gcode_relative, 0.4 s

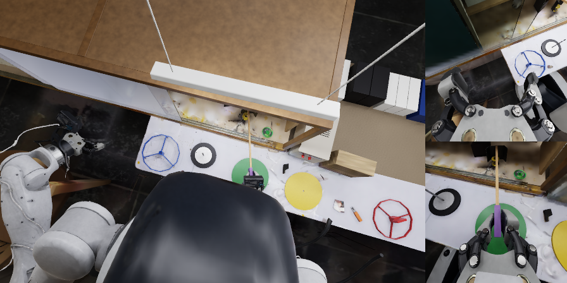R 259 -142 63, 85 23 -47, 25 -97 0, 13. L 257 447 213, 74 -30 -60, -39 -92 -2, 120. Camera 183 0 1027, 17 4 -98, 25 -97 0

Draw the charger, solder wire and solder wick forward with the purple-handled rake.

T1 G91 G1 X-34.5 Y-15.8 Z-0.4 A-0.5 B0.4 C0.5 S0.0
